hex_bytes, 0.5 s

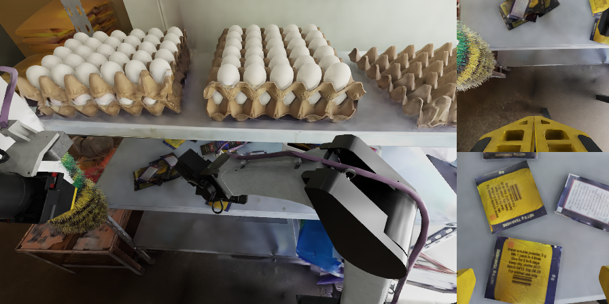R -34 531 349, 8 82 56, 98 2 -18, 94. L -287 296 181, 3 88 47, 100 0 -7, 0. Camera 598, -3 73 68, 100 4 0

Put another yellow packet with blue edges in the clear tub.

7DD75494E78D7E98E1000800800800800800800FFF
